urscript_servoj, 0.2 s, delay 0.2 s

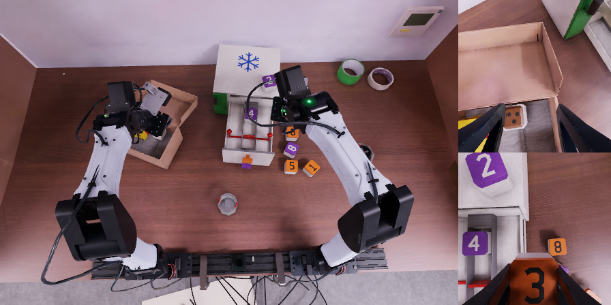R joints 18 102 92 -53 13 25, 426 -145 202, 51 -7 -86, -17 -99 -1, 40. L joints 5 99 77 -37 21 32, 434 234 163, 52 -31 -80, -52 -85 -1, 48. Camera 29 34 894, 36 -1 -93, -2 -100 0
servoj([0.3082, 1.7725, 1.6099, -0.9201, 0.2317, 0.4358]) # right
rq_move(147) # right
servoj([0.0877, 1.7236, 1.3503, -0.6492, 0.3657, 0.5518]) # left
rq_move(124) # left

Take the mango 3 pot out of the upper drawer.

servoj([0.1635, 1.7299, 1.4081, -0.7544, 0.1405, 0.2666]) # right
rq_move(200) # right
servoj([0.0148, 1.6434, 1.1826, -0.5372, 0.5400, 0.6528]) # left
rq_move(126) # left
